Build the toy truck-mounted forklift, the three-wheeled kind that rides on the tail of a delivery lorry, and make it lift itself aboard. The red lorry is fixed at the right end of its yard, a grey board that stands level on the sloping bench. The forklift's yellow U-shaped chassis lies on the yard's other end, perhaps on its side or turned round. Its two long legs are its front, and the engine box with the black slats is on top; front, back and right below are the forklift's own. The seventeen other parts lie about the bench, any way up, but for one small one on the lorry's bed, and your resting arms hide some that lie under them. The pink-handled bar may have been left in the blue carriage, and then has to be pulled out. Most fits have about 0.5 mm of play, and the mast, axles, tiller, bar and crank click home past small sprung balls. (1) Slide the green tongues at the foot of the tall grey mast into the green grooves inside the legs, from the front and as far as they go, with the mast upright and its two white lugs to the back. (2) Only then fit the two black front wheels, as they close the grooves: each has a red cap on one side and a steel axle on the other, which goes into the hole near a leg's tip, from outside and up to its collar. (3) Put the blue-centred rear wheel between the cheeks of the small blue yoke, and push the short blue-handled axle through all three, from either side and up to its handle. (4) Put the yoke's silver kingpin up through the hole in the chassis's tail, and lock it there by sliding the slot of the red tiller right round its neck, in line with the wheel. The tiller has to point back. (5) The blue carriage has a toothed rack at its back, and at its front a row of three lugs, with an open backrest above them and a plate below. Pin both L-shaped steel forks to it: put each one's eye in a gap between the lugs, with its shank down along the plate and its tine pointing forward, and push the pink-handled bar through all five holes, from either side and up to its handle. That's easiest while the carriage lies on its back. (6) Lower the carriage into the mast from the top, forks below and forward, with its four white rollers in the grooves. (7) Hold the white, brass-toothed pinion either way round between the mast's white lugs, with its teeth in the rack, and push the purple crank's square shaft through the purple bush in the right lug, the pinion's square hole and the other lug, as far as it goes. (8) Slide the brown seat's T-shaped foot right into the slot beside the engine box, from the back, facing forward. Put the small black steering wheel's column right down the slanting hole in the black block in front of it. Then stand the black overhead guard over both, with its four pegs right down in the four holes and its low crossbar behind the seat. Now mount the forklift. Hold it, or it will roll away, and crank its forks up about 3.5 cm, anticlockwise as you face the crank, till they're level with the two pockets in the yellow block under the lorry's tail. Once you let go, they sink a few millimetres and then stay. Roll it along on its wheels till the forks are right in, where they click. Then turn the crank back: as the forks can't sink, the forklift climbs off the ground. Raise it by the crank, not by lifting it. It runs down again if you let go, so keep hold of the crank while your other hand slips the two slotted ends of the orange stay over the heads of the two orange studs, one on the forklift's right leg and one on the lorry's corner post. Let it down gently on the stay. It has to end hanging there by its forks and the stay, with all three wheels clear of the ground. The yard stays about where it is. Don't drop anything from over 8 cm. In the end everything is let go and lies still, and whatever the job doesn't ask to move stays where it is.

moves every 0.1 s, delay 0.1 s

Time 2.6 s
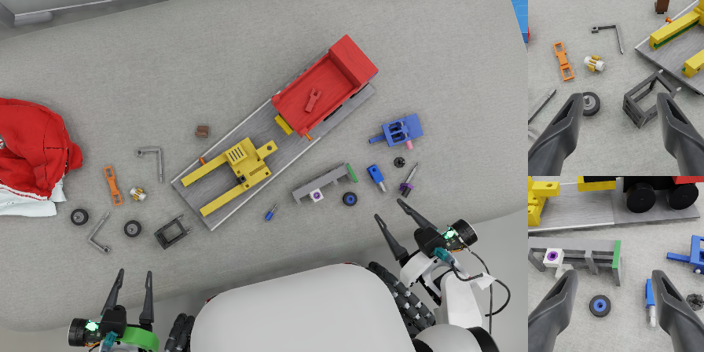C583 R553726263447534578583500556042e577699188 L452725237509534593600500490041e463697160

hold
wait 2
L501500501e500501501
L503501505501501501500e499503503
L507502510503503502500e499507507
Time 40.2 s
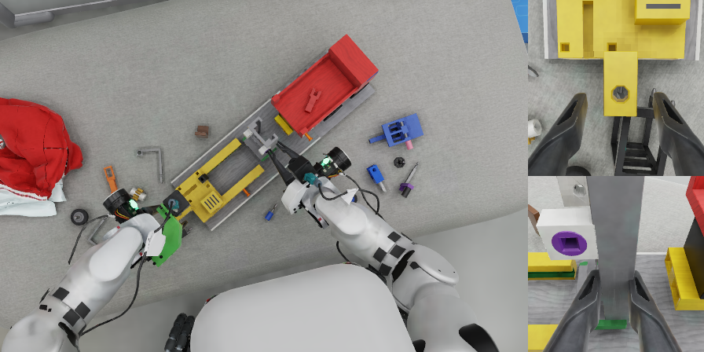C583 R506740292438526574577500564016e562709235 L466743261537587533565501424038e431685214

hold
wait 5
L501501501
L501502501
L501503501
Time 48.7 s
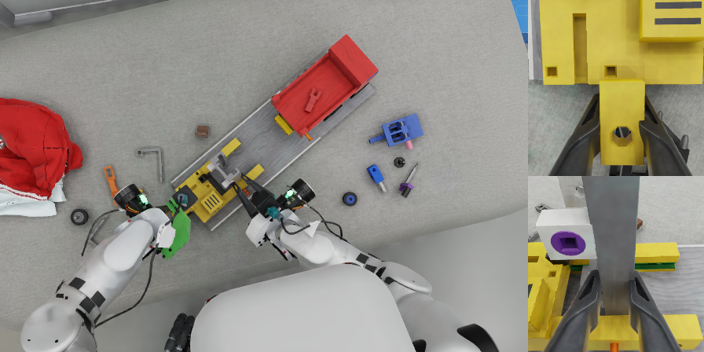C583 R491741278435526571575504566016e553712229 L469749263538587533565500424018e435689217

R497500497500500499490
R497500497e500499504
R497500497e500499505
R498500498
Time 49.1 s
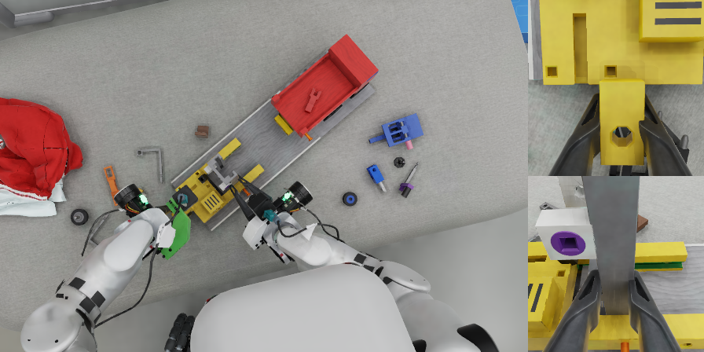C583 R490741277435527571575504566016e553712229 L469749263538587533565500424018e435689217

R499500499
R498500499
R498500498
R498500498
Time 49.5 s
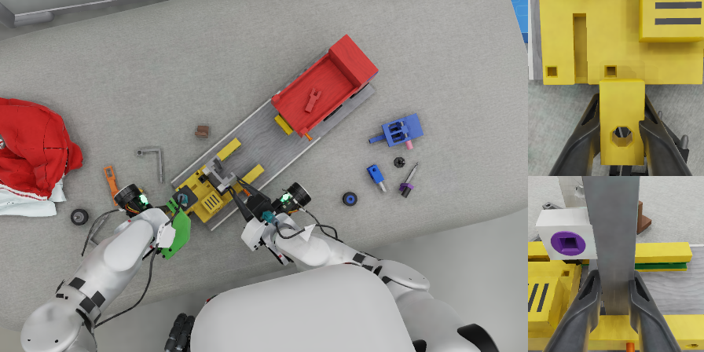C583 R489741276435527571575504566016e552711230 L469749263538587533565500424018e435689217

R498500498
R498500498
R499500498
R500500499
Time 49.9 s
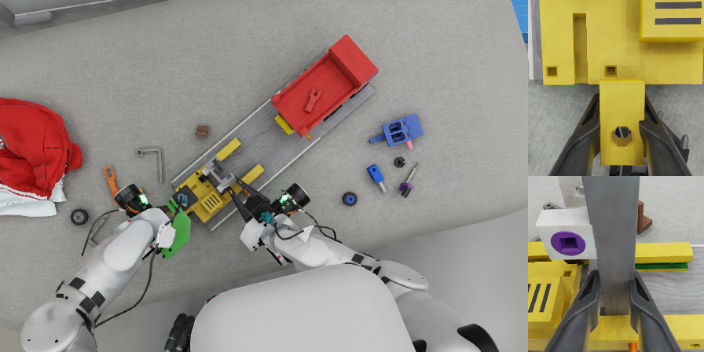C583 R489741276436527572575503566016e552711230 L469749263538587533565500424018e435689217

R501500500
R501500501
R501500501
hold
hold
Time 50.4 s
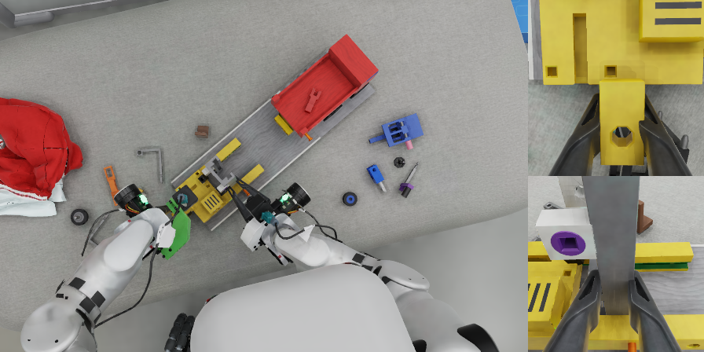C583 R489741276435527571575504566016e552711230 L469749263538587533565500424018e435689217

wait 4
R501500500500501500526
R500500500500501500526
R500500500500500500520
hold
hold
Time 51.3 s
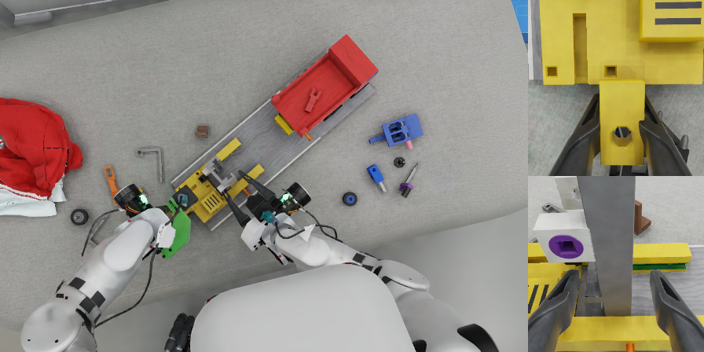C583 R489741276435527572575504566040e553712230 L469749263538587533565500424018e435689217

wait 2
R502498498
R504495496
R507491492
R509487489
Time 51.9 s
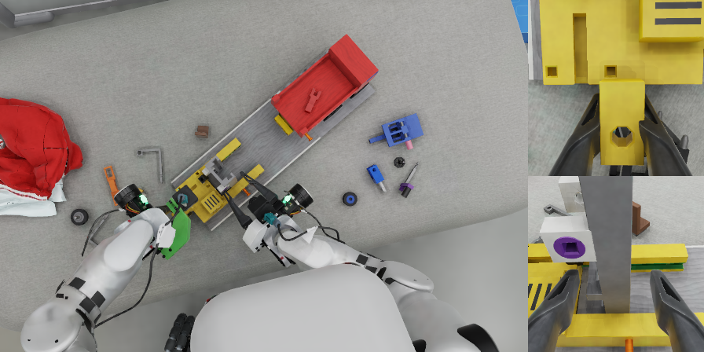C583 R490739275435526572575504566040e555712229 L469749263538587533565500424018e435689217

R506493493
R502499498
hold
hold
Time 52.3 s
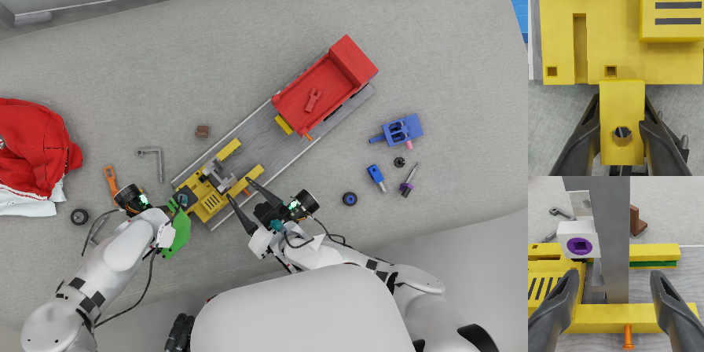C583 R492737273435527572575504566040e558712228 L469749263538587533565500424018e435689217

L500500500500500500514
L500500500500500500511
L500500500500500500508
hold
hold
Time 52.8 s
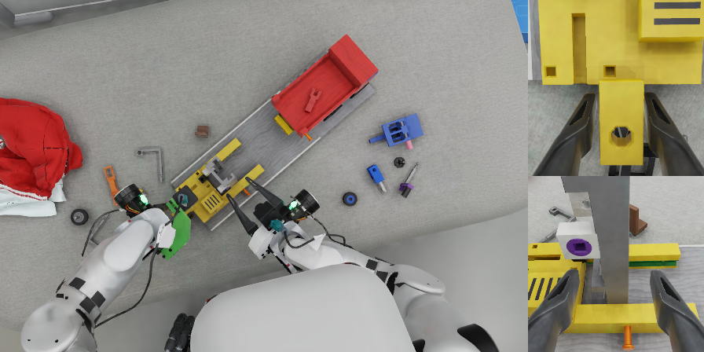C583 R492737273435527572575504566040e558712228 L469749263538587533565500424028e435689217

hold
L499496500
L498493499
L494486498
L492481497
L494488499
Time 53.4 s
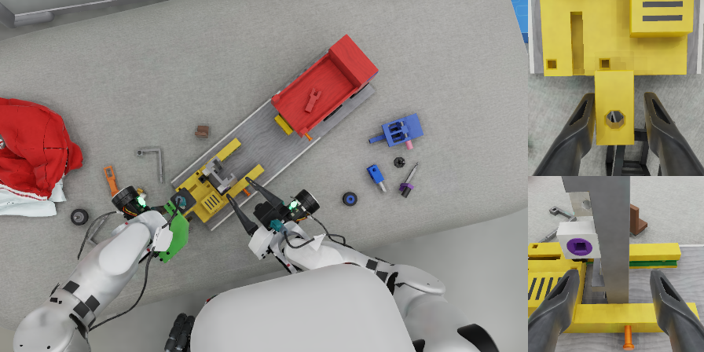C583 R492737273435527572575504566040e558712228 L468744261538587532565499424028e433687215

L497496501
L498499501
L498499501
L498499501
hold
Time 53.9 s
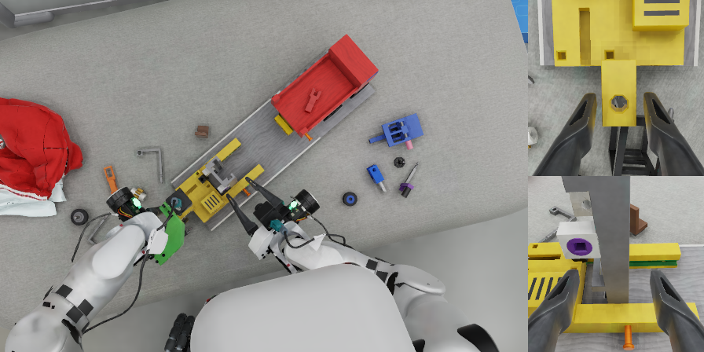C583 R492737273435527572575504566040e558712228 L467743261538587532565500424028e432686214

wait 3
L497497499500498499500e498499496
L488489495502494497500e492496484
L478481490503492496500e487492472
L472476487505492497500e486486467
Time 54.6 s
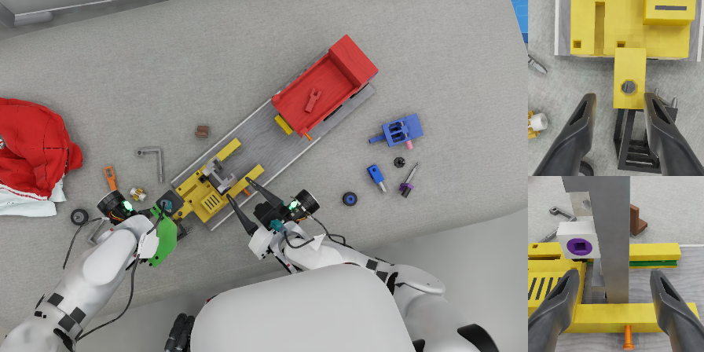C583 R492737273435527572575504566040e558712228 L464739261539585537569500428028e430684210

L474476487505493499500e489484471
L483484491503496501500e493488481
L493494495e498495493
L499500498
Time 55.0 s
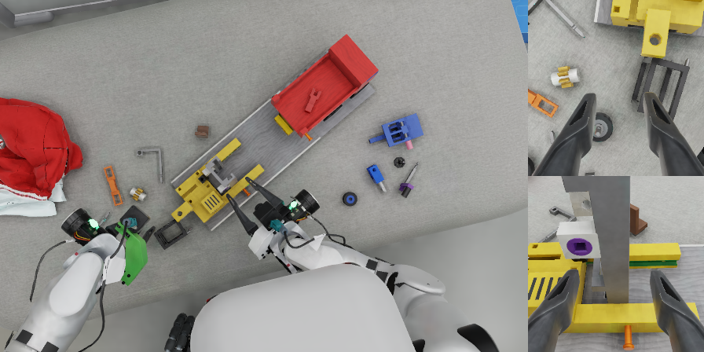C583 R492737273435527572575504566040e558712228 L455731257536582545575504434028e426679201

hold
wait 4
L498503500e501502500
L493510503501499500500e502507500
L488519505503497500500e505513499
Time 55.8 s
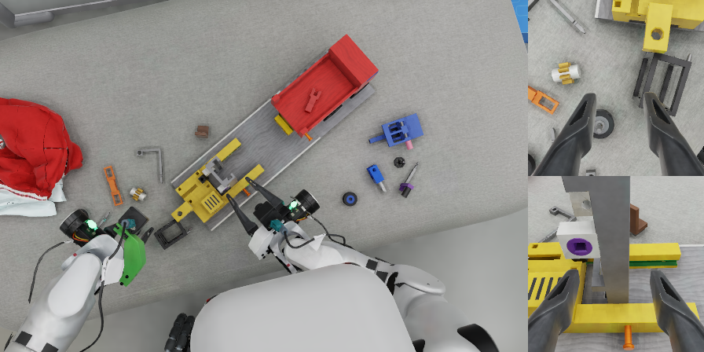C583 R492737273435527572575504566040e558712228 L454732257535582545575504434028e426680200

L485527502504495501500e507518497
L482533496502494501500e509520495
L482536489500494501500e510520494
L484535484499495501500e510518493
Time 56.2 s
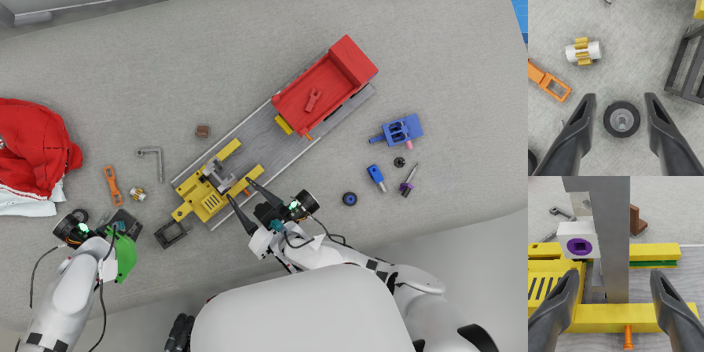C583 R492737273435527572575504566040e558712228 L446744257530580551579509440028e429687199

L488529483498496500500e509515493
L493518488498497500500e506509495
L498507495e502503498
hold
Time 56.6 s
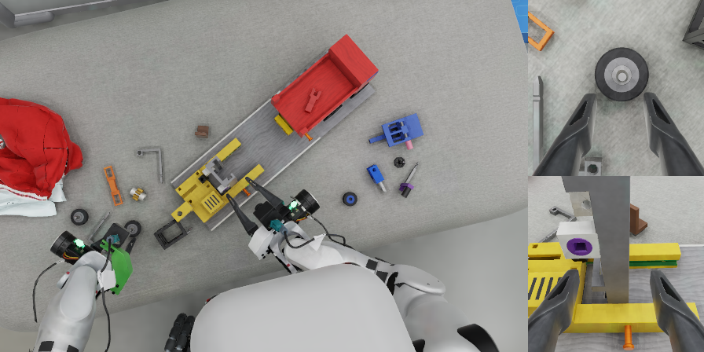C583 R492737273435527572575504566040e558712228 L442754252527582551582508443028e432692197

hold
hold
hold
L500501501501503500514
L500502502501506501514
